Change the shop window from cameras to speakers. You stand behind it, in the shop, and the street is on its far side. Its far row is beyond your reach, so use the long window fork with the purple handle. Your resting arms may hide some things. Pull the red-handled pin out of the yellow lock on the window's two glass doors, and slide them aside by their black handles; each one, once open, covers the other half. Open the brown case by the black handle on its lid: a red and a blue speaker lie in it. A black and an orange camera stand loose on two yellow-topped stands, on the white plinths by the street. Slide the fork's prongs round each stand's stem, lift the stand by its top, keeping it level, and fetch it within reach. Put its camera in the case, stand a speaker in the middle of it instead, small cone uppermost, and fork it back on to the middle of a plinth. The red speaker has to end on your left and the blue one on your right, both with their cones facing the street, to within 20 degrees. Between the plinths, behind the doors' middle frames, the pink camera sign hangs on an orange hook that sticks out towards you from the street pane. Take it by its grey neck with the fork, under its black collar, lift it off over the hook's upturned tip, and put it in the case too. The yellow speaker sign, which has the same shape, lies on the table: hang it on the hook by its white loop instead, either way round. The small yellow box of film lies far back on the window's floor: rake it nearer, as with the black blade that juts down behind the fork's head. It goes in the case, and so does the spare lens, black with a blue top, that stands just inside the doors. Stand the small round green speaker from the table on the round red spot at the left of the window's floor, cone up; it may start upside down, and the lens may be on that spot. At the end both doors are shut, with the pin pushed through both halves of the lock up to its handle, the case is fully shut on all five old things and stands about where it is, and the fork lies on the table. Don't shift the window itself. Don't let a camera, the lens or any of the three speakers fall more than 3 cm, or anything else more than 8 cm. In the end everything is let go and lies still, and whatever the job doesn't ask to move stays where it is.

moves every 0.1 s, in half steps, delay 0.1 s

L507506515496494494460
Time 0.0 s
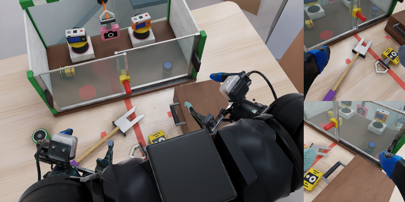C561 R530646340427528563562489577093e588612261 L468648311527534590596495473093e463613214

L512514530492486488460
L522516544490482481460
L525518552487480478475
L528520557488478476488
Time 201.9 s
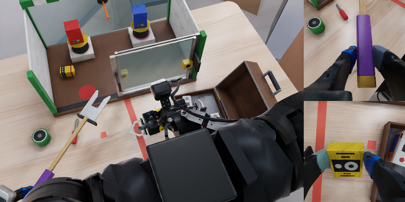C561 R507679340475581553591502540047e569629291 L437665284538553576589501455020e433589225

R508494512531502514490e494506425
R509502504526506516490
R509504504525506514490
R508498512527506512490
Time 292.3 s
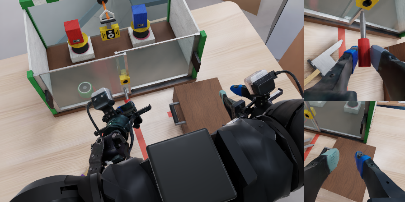C561 R546644338450542576583500555025e591601253 L486669342510557582584451524015e474634246

L506494513501498496490
L508492514
L505496508e490500509
Le488500504
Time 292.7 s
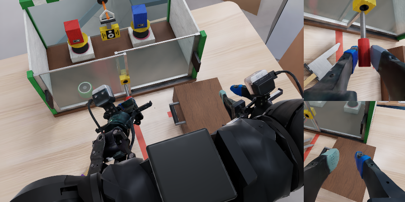C561 R546644338450542576583500555025e591601253 L487668344510556582583450524015e474635248

hold
hold
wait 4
L498498506
L496500511
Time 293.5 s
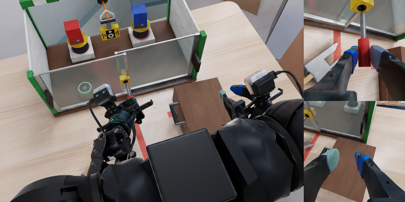C561 R546644338450542576583500555025e591601253 L487668345510556582583449524015e473635249

L496500509
L496502509
L495502513
L496502511e482500515
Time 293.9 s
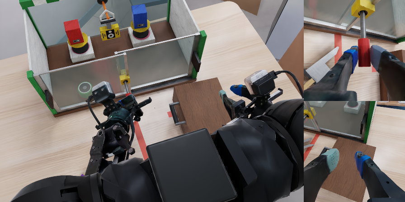C561 R546644338450542576583500555025e591601253 L486668347510556582583450524015e472635250

L498500506e484498509
hold
hold
hold
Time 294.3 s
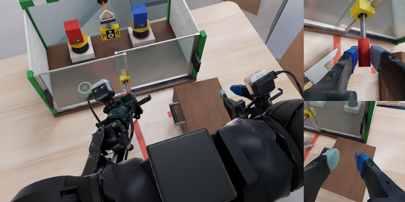C561 R546644338450542576583500555025e591601253 L486668348510556582583449524015e471635252

L494498515
L492498527
L492498521
L493500519
L492500521
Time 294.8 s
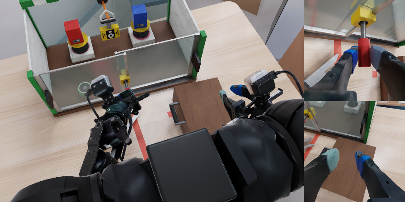C561 R546644338450542576583500555025e591601253 L485669351510556582584450523015e470635255

L494500521
L496502511e486498516
L494502511e482496513
L495500513
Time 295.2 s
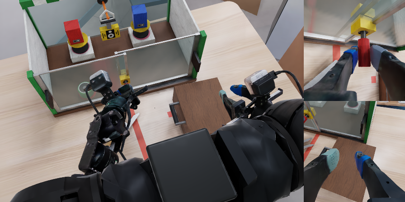C561 R546644338450542576583500555025e591601253 L484668355510556582583449524016e469635259

L494498515
L494498515
L495498513
L497500507
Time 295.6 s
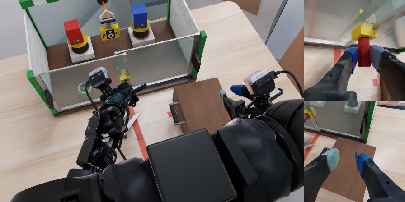C561 R546644338450542576583500555025e591601253 L483669357511556582583450523016e468634261

hold
hold
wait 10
L499500504500498500517
L499500504500498500517
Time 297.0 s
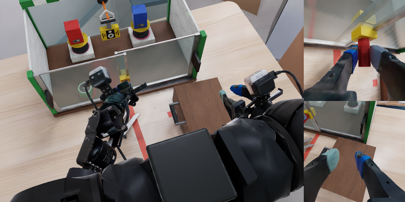C561 R546644338450542576583500555025e591601253 L483669357511556582583450523017e467634261

L499500502501498498512
hold
hold
hold
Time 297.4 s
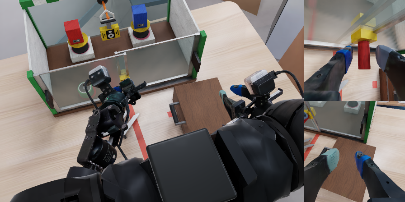C561 R546644338450542576583500555025e591601253 L483668358510556582583450524031e468634261

hold
L500490477
L500478455
L499476452499502502500
L492480459500502504500
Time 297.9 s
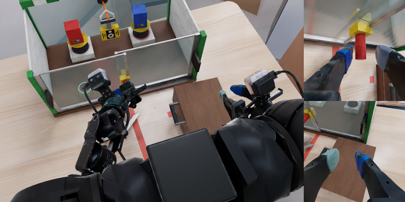C561 R546644338450542576583500555025e591601253 L484666353510555583582449524031e467634257

L481474454503504510500
L470474444503504514500
L462472441506504519500
L462472441505506521500
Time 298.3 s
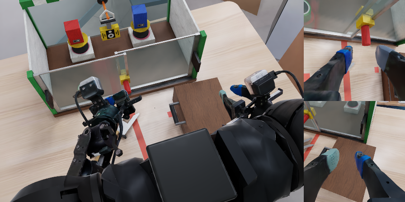C561 R546644338450542576583500555025e591601253 L479661344508554584587455521031e462632247

L463472444506506519500
L463472445508506520500
L462474443507506522500
L462474443505506521500e477456440
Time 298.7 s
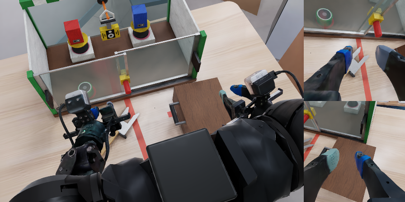C561 R546644338450542576583500555025e591601253 L470656332503551586593467517031e455626236

L463474444505508521500e479450441
L462474443507506522500
L463476445505506521500
L468478449504508518500
